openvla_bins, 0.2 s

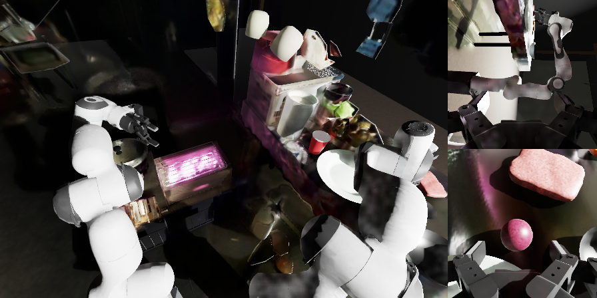R 703 109 828, 44 52 74, 31 68 -66, 85. L -281 -49 840, 88 46 -14, 21 -63 -75, 85. Camera 1114, 3 -70 -71

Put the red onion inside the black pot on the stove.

130 131 132 128 128 128 255 128 128 129 129 127 128 255
